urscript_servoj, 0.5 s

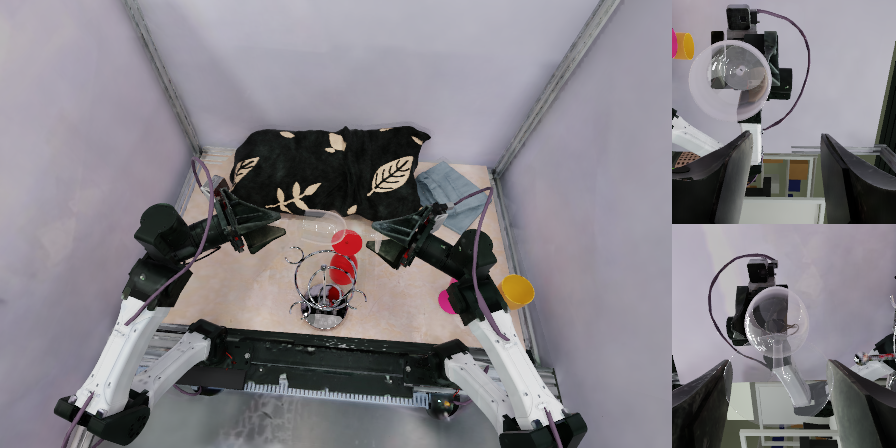R joints 22 44 46 0 -39 94, 190 -92 393, 49 87 4, -5 7 -100, 66. L joints -17 41 60 -16 42 -95, 164 108 452, 52 -85 4, 1 5 100, 45. Camera -179 -30 1000, 54 3 -84, 8 -100 1
servoj([0.3814, 0.7604, 0.7960, 0.0043, -0.6874, 1.6443]) # right
rq_move(67) # right
servoj([-0.2923, 0.7178, 1.0513, -0.2708, 0.7326, -1.6544]) # left
rq_move(126) # left

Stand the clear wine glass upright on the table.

servoj([0.3838, 0.7533, 0.7832, 0.0408, -0.6939, 1.6572]) # right
rq_move(108) # right
servoj([-0.2956, 0.7159, 1.0459, -0.2532, 0.7103, -1.6627]) # left
